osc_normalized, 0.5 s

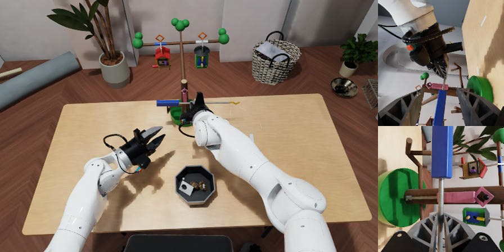R 686 -10 145, 83 28 -48, 50 -2 86, 4. L 552 94 162, 68 -73 -3, -13 -7 -99, 40. Camera 5 -15 974, 57 1 -82, 1 -100 -1

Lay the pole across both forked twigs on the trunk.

[0.004, 0.002, -0.002, 0.004, -0.005, -0.015, 1.00, 0.001, 0.066, 0.002, 0.000, 0.000, 0.000, 0.01]
